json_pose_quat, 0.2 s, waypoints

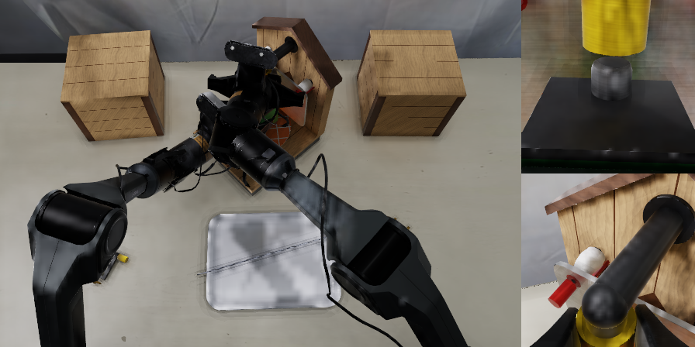R 515 3 232, 87 -21 -45, -24 -97 0, 28. L 502 21 125, 66 -72 -19, -74 -68 0, 64. Camera 4 6 852, 45 0 -89, 0 -100 -1
{"right": {"position": [0.515, 0.003, 0.232], "rotation": [0.062, 0.847, -0.102, 0.519], "gripper": 0.028}, "left": {"position": [0.502, 0.021, 0.125], "rotation": [0.256, 0.706, -0.310, 0.583], "gripper": 0.064}}

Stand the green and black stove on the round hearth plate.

{"right": {"position": [0.514, 0.003, 0.232], "rotation": [0.062, 0.847, -0.102, 0.518], "gripper": 0.020}, "left": {"position": [0.502, 0.018, 0.122], "gripper": 0.054}}
